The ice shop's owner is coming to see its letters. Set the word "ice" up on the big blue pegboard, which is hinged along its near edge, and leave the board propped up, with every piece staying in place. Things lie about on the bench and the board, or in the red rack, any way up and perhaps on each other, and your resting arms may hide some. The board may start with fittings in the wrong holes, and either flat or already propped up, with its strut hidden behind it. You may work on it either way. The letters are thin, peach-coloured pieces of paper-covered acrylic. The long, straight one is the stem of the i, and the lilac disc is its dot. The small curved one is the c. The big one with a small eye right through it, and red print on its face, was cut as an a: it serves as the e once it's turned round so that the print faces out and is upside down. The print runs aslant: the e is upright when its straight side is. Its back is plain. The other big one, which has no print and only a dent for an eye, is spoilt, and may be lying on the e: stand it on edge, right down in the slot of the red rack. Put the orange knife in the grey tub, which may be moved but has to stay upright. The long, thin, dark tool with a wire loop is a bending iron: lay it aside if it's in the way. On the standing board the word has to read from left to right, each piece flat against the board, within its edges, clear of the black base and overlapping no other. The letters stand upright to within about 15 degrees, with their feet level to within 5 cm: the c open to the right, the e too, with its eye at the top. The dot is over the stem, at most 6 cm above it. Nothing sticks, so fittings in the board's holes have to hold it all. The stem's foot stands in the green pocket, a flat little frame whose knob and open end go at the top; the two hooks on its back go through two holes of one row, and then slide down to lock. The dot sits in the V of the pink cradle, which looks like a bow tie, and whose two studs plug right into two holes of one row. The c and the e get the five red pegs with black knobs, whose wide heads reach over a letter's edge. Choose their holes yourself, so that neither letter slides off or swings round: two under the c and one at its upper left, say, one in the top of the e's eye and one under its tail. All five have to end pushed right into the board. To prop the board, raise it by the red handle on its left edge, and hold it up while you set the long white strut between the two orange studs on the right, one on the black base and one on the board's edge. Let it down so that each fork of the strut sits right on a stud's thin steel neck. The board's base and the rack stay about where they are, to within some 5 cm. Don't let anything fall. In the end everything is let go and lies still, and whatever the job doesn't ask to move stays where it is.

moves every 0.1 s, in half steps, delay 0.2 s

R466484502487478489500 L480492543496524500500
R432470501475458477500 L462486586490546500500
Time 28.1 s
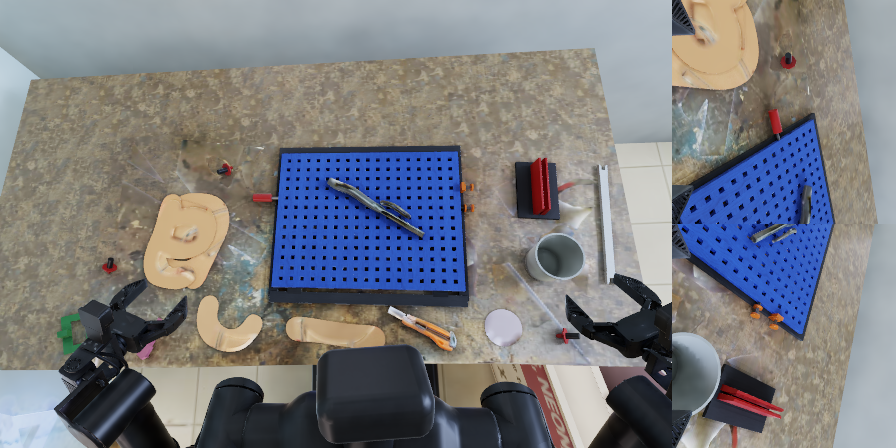C572 R606718287469559575592499539103e597724188 L384719285527560575594501465103e395724188

R416464502471448469500 L449478607486554505500
R416468502471446469500e619366550 L449474607482554507500
R416470500470446467500e605354567 L445468597481552513500e391340605
R424468498472450463500 L440464589479550521500e415318608
R420468494472450463500 L429458559476544533500
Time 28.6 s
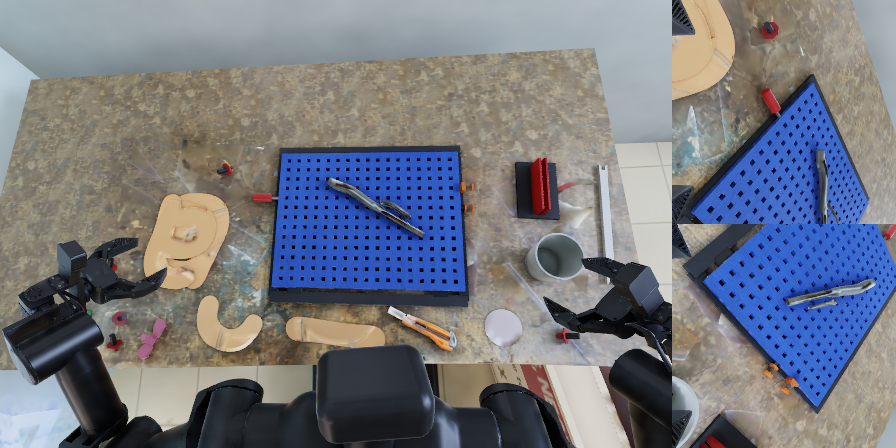C572 R587710287460581542567494574103e618700199 L373714308554568549569497428103e375702206

R420468494474450463500 L426450536476544541500
R421468490476450461500 L422430502478540551500
R425466490476452461500 L419426474479532557500
R456480494487472477500 L428418453483530555500
R488492501498492490500 L421404436487528557500e525362477
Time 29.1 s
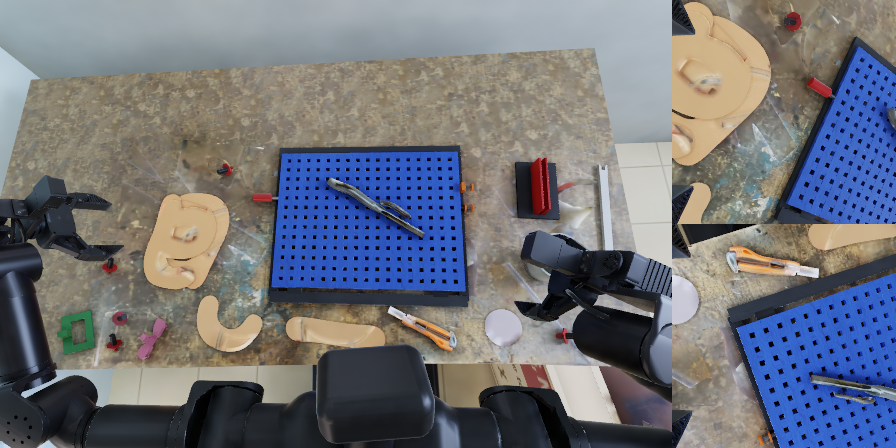C572 R567702284478597506527500596103e628669223 L356703313537592514538499408103e366665225

L416388414489528557500e530366457
L413386400489524555500e533380444
L449428440495510530500
L485474481498502510500
hold
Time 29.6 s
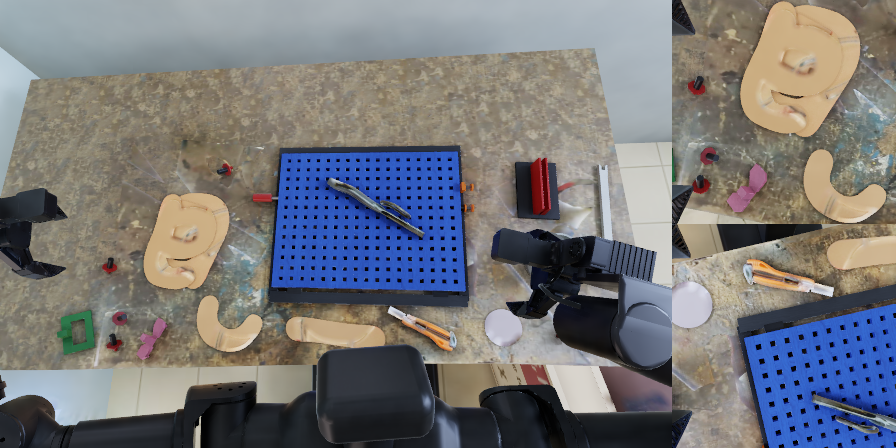C572 R565701284482598505524500597103e627660230 L340683297500600500519500402103e371643221

hold
hold
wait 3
R472530533496496510460
R445558565493492520460
R430568577491498520460
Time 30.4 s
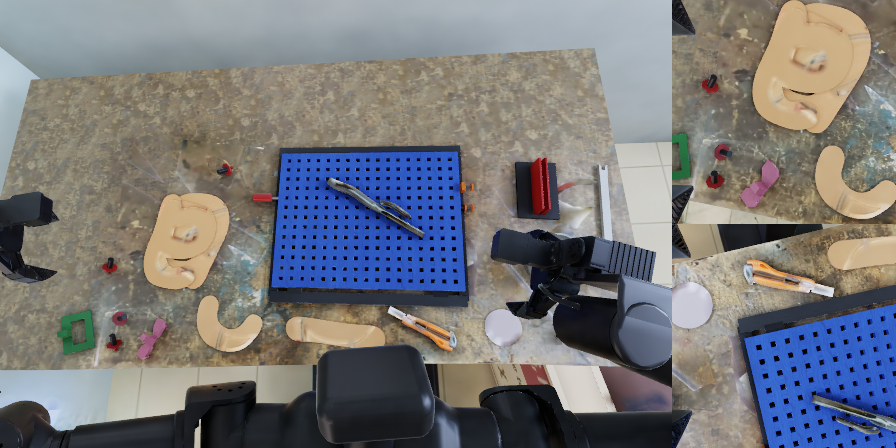C572 R563703287479598504522501597099e626659234 L340683296500600500518500402103e371641220

R423572576491504518472
R417574576493506512488
R417576576492510508495
R415574574492512504500
R415574574492514502500
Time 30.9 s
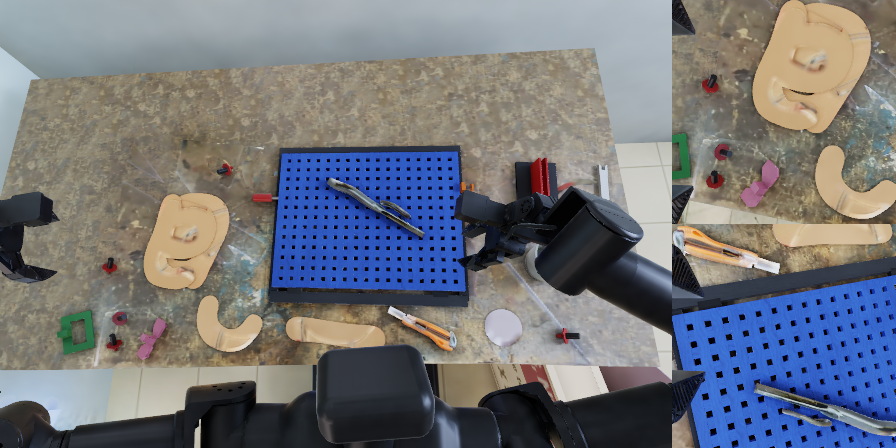C572 R544721307466594500525508597055e618655251 L340683296500600500518500402103e371641220

R412574576496516498500
R412576576498516496500e410508596
R413576572498516494500e404514589
R419578576500518492500
R415580574502516492500
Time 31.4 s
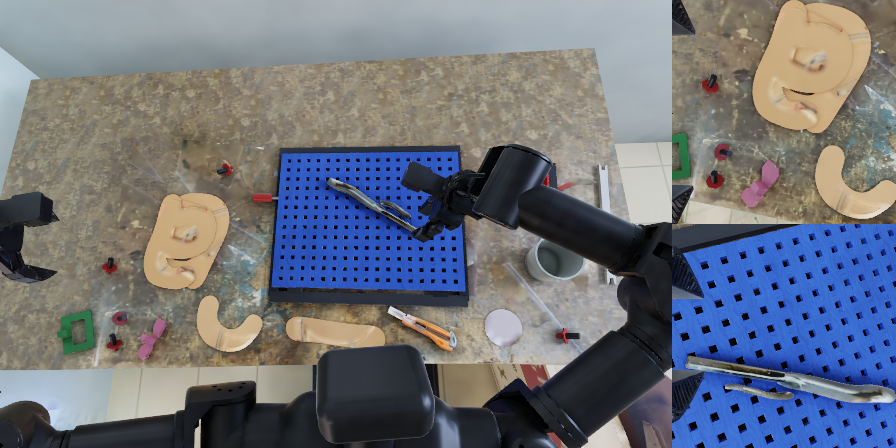C572 R522739327468595503538510592055e598658275 L340683296500600500518500402103e371641220

R413578574506516492500
R413578572508516492500
R415576570508514492500
R448548539504508496500
R482520511
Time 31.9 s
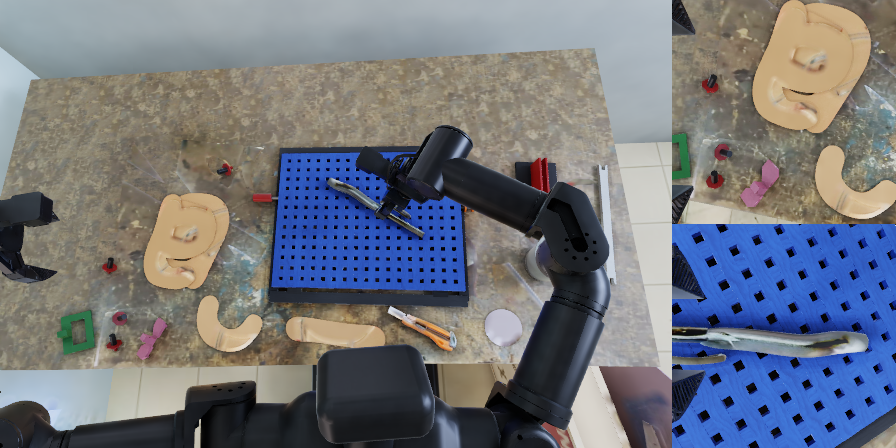C572 R502757346477597513551501586055e575665289 L340683296500600500518500402103e371641220

R504502504
R502500504
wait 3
R492528508
R483556515
R484562505
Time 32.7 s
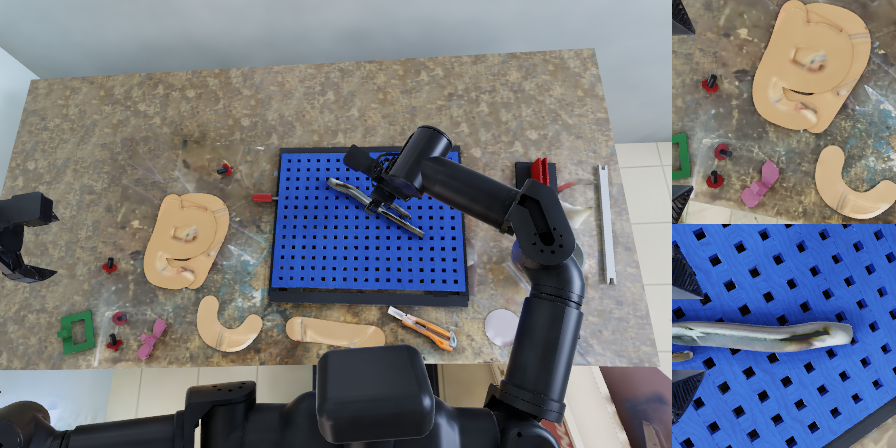C572 R499761348478596514552499585055e566669292 L340683296500600500518500402103e371641220

R488548501
R492532502
R494524500
R498512500500502500460
R498504500500502500460
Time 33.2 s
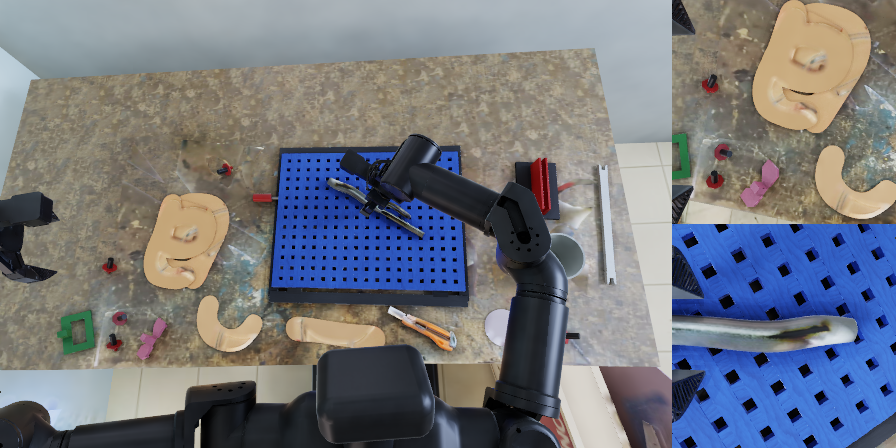C572 R496771350478597514552500585055e562674292 L340683296500600500518500402103e371641220

R498502500500500500460
R498500500500500500473
R500500500500500502475
R500500500500500502475
R500500500500500500475
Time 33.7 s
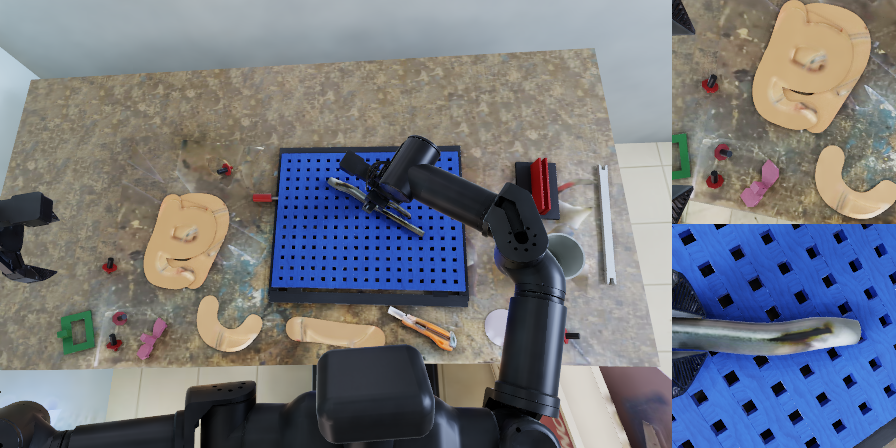C572 R496772350478597514553500585026e562674292 L340683296500600500518500402103e371641220

hold
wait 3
R498470500
R498442500
R500420504502502502490
R506418506502504502490
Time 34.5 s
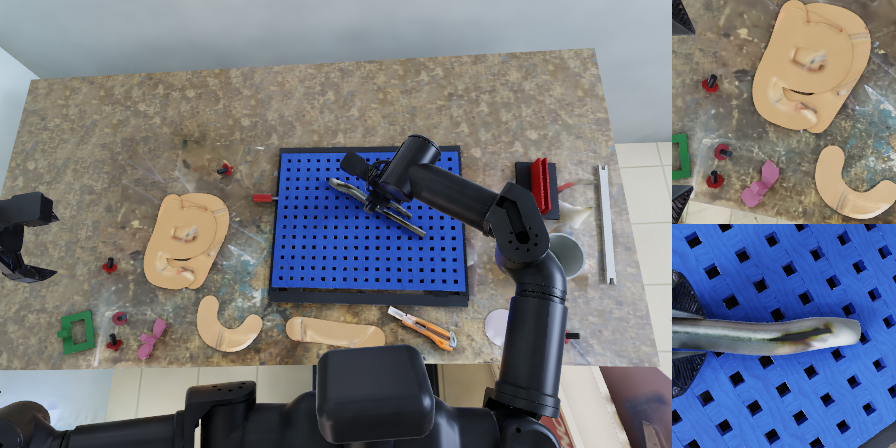C572 R497768348479597512552500585026e564673292 L340683296500600500518500402103e371641220

R560448497498520504490
R606476489496534506490
R641498483496540504490
R633500476496538506490
R629494474498540506490
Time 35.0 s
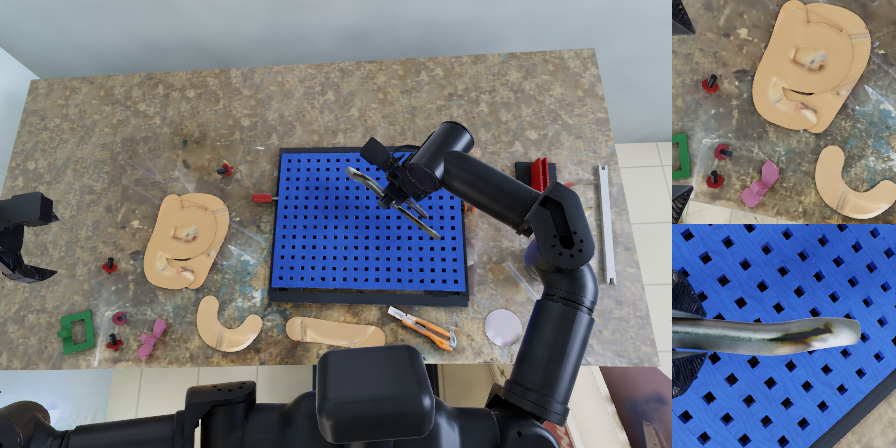C572 R518758346480597515571503571026e582669286 L340683296500600500518500402103e371641220

R631492476500542504490
R629492474500540502490
R631492472500542502490
R631496470500544500490
R633500468502544498490
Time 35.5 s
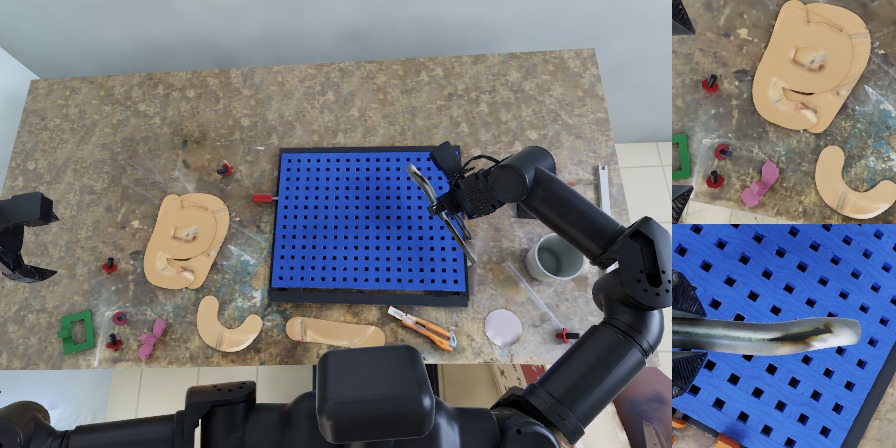C572 R548757340484596521590505544026e605671271 L340683296500600500518500402103e371641220

R629514466502544496490
R626526464502546496490
R598542465500536496490
R575552472500528496490
R537562482500516496490
